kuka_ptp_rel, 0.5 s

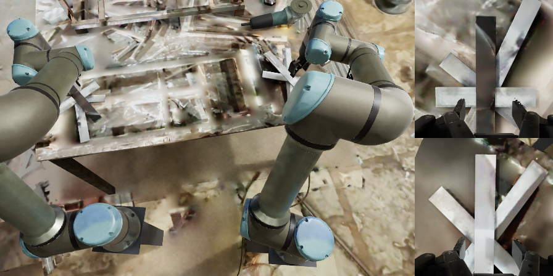R joints 75 -60 88 -119 -90 -52, 667 -350 92, 0 0 -100, -61 79 0, 64. L joints 105 -71 104 -124 -90 -31, 515 578 100, 0 1 -100, -73 69 0, 65. Camera -47 -3 1017, 38 2 -92, 6 -100 1

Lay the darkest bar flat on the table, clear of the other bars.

R: GRIP(63.6)
L: PTP_REL {A1 0.02, A2 4.99, A3 2.63, A4 -7.61, A5 0.00, A6 0.01}
L: GRIP(64.2)
